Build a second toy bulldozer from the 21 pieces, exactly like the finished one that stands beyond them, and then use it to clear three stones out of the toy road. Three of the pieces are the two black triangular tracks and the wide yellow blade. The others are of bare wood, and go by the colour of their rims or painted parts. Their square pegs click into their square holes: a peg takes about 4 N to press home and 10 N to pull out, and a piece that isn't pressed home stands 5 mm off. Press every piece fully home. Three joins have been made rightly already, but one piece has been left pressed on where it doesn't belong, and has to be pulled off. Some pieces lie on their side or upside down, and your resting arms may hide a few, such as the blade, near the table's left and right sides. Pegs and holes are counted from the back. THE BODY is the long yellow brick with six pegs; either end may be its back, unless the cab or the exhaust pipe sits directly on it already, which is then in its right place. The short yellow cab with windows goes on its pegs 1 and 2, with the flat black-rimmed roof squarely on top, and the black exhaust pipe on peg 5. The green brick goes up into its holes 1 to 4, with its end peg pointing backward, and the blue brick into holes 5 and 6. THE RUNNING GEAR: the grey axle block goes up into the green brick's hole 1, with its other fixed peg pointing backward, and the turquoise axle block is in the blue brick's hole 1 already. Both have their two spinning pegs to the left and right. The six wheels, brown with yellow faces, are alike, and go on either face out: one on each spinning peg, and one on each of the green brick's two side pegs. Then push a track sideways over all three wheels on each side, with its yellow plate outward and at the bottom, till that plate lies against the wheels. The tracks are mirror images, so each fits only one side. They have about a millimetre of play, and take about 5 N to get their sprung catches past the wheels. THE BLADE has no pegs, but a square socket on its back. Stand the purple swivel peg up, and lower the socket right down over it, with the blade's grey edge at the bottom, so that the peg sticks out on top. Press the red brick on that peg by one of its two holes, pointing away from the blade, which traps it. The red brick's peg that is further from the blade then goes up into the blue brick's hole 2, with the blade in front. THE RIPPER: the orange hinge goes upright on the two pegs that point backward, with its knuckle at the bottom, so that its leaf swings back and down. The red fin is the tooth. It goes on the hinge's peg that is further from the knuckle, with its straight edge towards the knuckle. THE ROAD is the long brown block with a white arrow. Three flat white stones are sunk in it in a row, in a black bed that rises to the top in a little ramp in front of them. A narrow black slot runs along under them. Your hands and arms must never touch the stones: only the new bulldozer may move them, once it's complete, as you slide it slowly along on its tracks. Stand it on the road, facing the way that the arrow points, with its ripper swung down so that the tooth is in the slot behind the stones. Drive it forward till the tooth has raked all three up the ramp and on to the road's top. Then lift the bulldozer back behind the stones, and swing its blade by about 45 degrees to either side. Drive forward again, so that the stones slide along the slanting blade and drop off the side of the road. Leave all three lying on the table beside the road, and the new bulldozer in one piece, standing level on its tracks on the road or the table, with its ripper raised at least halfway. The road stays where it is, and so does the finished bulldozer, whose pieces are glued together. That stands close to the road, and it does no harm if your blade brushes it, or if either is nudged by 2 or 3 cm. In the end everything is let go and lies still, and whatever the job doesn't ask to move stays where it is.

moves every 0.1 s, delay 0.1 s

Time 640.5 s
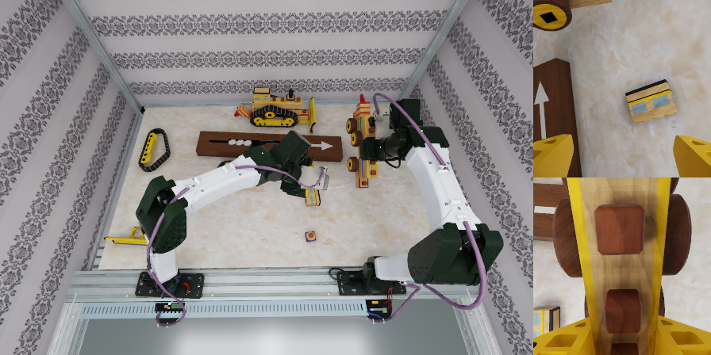C560 R577661367494587549600503506031 L534673346555581520479536409064

R515502510501508495490 L495529464479483522500
R514503508500508495490 L491529462481482524500
R514503508500507495490 L489529460482482525500
R514503508500507495490 L486528459484481526500
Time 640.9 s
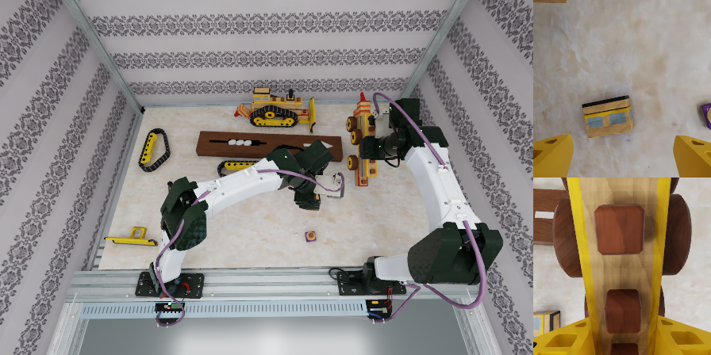C560 R577660367495586550600503505031 L539679337542590510488517402064

R514503508500507495490 L483526459486481527500
R514503508500507495490 L478525458488481529500
R514503508500507495490 L475523458490481530500
R514503508500507495490 L471524461492482529500
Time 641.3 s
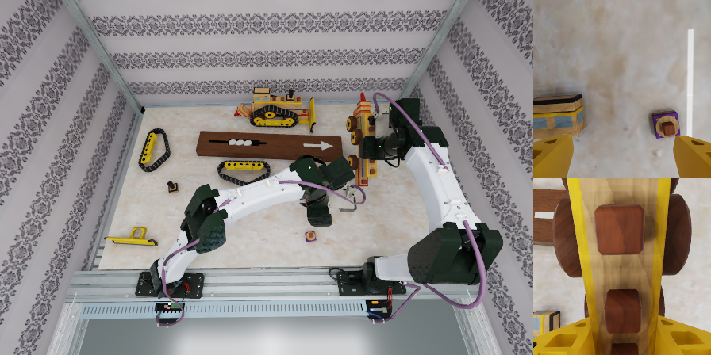C560 R578661368495587550600503504031 L543683324526596503501503400064

R513502507500506495490 L469524467494484528500
R510499505501505496490 L467523474496486526500
R507496504502503497490 L470516485498490521500
R505495503502503498490 L472516492500493517500
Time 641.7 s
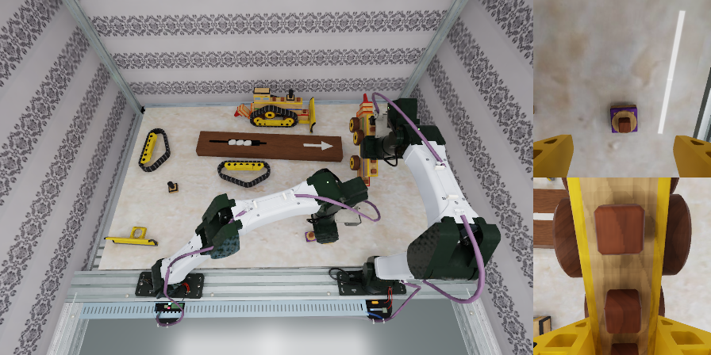C560 R580662369500587549600500501031 L541689315512599499513497401064

R504496502 L476516497501496513500
R504496502 L478518498501498512500
R503496502 L478520497501499511500
R503496501 L481518498501500510500
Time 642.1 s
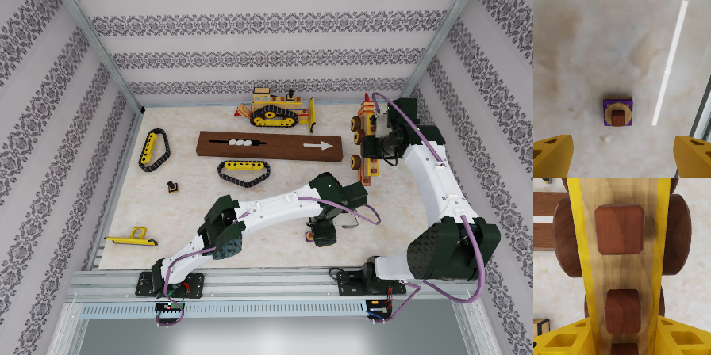C560 R580662369501587549600499500031 L539691315508600498516497401064

R503496501 L484517499502500509500
R503496501 L486513500502500507500
R503496501 L486514500502500507500
R503496502 L484513499502500508500
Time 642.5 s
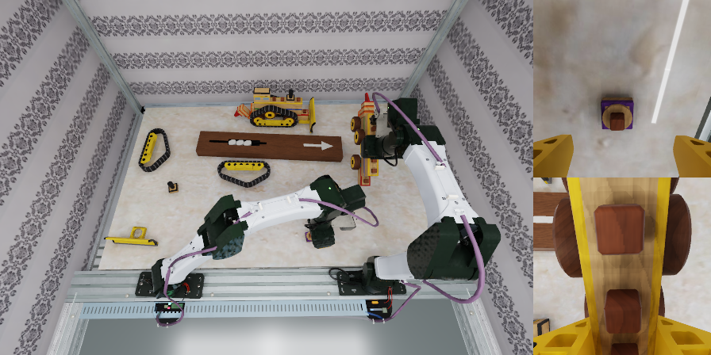C560 R580662369501587549600499499031 L538695314506600497516496401064

R503496501 L485508499502500507500
R502496501 L486506500502500507500
R501496501 L485505499502500508500
R501496501 L485505499502500508500
